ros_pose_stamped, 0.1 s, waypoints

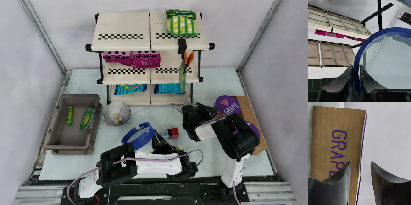R 376 -314 104, 69 -71 -16, 13 -9 99, 32. L 222 -1 168, 93 27 -26, -36 85 -39, 9. Camera -129 18 925, 56 -2 -83, -2 -100 1
right_pose: {position: {x: 0.3758, y: -0.3137, z: 0.1041}, orientation: {x: 0.700, y: 0.299, z: 0.234, w: 0.605}}
right_gripper: {position: 0.0318}
left_pose: {position: {x: 0.2215, y: -0.0009, z: 0.1679}, orientation: {x: -0.271, y: 0.747, z: -0.038, w: 0.606}}
left_gripper: {position: 0.0092}

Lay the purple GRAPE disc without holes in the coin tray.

right_pose: {position: {x: 0.3876, y: -0.3220, z: 0.1061}, orientation: {x: 0.699, y: 0.301, z: 0.243, w: 0.602}}
right_gripper: {position: 0.0317}
left_pose: {position: {x: 0.2214, y: -0.0005, z: 0.1687}, orientation: {x: -0.276, y: 0.744, z: -0.040, w: 0.607}}
left_gripper: {position: 0.0000}
